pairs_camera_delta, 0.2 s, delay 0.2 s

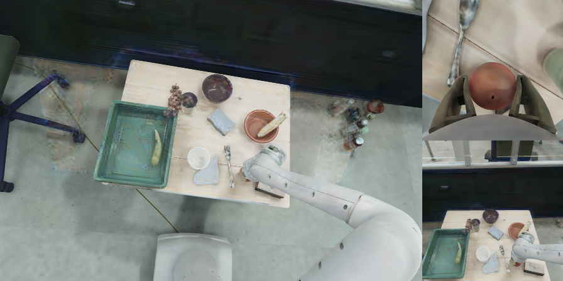R 157 141 1050, -12 28 95, 89 -39 23, 73. Camera 1054, 13 -28 -95

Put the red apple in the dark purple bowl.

position x=-1 y=-23 z=-27 rotation rx=-0.1 ry=+0.1 rz=+0.1 grip=-40
